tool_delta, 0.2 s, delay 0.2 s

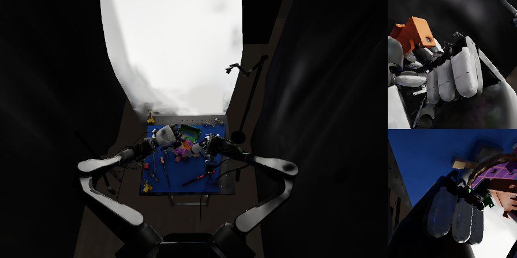R -8 1061 520, -89 36 29, -46 -72 -52, 33, tips 47 103 67, 49 44 73, 27 75 4, 40 74 -11, 54 71 -26. L -58 1050 576, 76 61 -22, 65 -72 25, 17, tips 31 -96 70, 28 -55 72, 13 -73 13, 26 -76 -3, 41 -77 -15. Camera 1206, 0 85 53, 100 0 0

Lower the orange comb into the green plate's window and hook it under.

R500500500500500500467t500500500 L503501501500500500483t501504499i499497499m500500500
